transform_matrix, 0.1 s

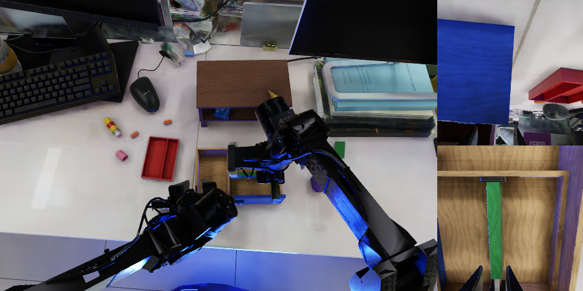R 373 -90 58, 0 17 -98, 100 8 1, 19. L 327 63 78, 70 6 -71, -13 99 -4, 28. Camera 145 -5 769, 37 3 -93, 7 -100 0
right matrix: -0.083 0.997 -0.003 0.373 0.981 0.082 0.174 -0.090 0.174 0.011 -0.985 0.058; gripper: 0.019
left matrix: -0.704 -0.134 0.697 0.327 -0.125 0.990 0.064 0.063 -0.699 -0.042 -0.714 0.078; gripper: 0.028

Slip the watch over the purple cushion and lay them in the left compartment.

right matrix: 0.110 0.993 -0.041 0.368 0.977 -0.101 0.187 -0.104 0.181 -0.060 -0.982 0.104; gripper: 0.059
left matrix: -0.688 -0.449 0.570 0.304 -0.479 0.871 0.107 0.081 -0.544 -0.199 -0.815 0.092; gripper: 0.069
